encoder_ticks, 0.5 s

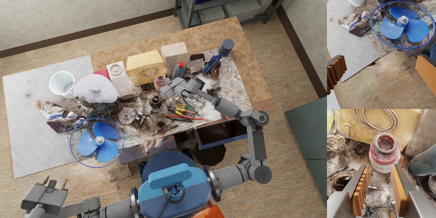R joints 27 79 -56 79 63 30, 590 -135 212, 58 20 -79, 33 -95 0, 21. L joints -104 6 -115 -125 132 -9, 213 492 420, 55 -3 -83, -50 -81 -30, 68. Camera 175 3 1348, 23 -7 -97, -28 -96 0
2352,2951,1415,2946,2763,2384,21,870,2113,743,623,3554,1940,68

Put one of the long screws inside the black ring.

2352,2951,1415,2946,2763,2384,20,986,2176,750,691,3477,1904,68
